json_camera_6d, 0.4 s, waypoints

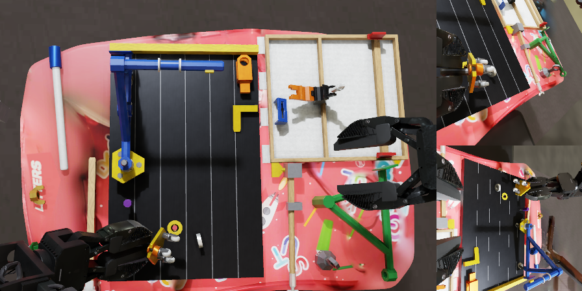R 178 32 680, -81 12 58, -5 -99 13, 50. L -123 160 756, 70 -3 71, -19 95 24, 11. Camera 858, 8 -14 -99
{"right": {"position": [0.178, 0.032, 0.680], "rotation": [-0.587, -0.079, -0.806, -0.051, -0.990, 0.135], "gripper": 0.050}, "left": {"position": [-0.123, 0.160, 0.756], "rotation": [0.683, 0.304, -0.664, -0.193, 0.952, 0.238], "gripper": 0.011}}

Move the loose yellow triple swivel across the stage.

{"right": {"position": [0.180, 0.033, 0.678], "rotation": [-0.588, -0.078, -0.805, -0.053, -0.990, 0.134], "gripper": 0.050}, "left": {"position": [-0.087, 0.163, 0.746], "rotation": [0.655, 0.672, -0.346, -0.502, 0.729, 0.466], "gripper": 0.000}}
